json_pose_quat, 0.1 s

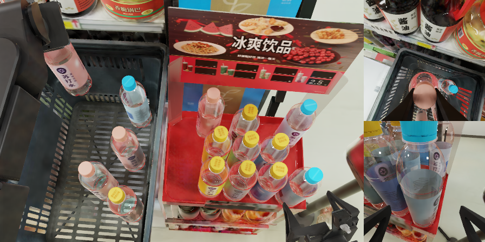R 378 -226 111, 94 1 -34, 1 -100 -1, 99. L 731 207 379, 58 -2 -81, 2 -100 4, 28. Camera 309 70 870, 39 -10 -92, -24 -97 0
{"right": {"position": [0.378, -0.226, 0.111], "rotation": [0.006, -0.818, 0.000, -0.575], "gripper": 0.099}, "left": {"position": [0.731, 0.207, 0.379], "rotation": [0.017, 0.952, 0.015, 0.304], "gripper": 0.028}}

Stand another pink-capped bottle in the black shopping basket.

{"left": {"position": [0.730, 0.209, 0.337], "rotation": [0.017, 0.954, 0.016, 0.300], "gripper": 0.000}}
